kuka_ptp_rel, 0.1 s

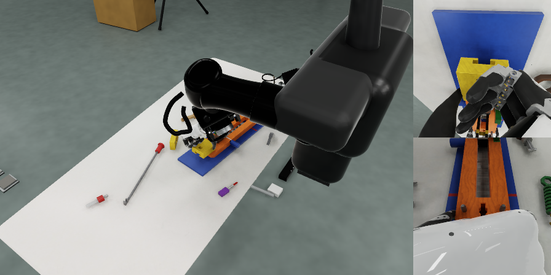R joints 27 -44 9 89 -78 -24 -8, 353 -207 24, 9 76 -65, 99 -11 0, 75, tips -35 95 226, -25 186 200, -40 120 158, -60 125 150, -80 130 142. L joints -91 12 44 -94 42 26 27, 385 73 53, -14 -47 -87, 99 -13 -9, 57, tips 36 107 226, 29 180 206, 41 123 159, 61 128 151, 82 134 144. Camera -118 796 841, 43 -62 -65, -82 -57 0

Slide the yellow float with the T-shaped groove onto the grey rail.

R: GRIP(29.5)
L: PTP_REL {A1 0.00, A2 -0.31, A3 -0.17, A4 0.15, A5 -0.19, A6 -0.03, A7 0.17}
L: GRIP(10.3)
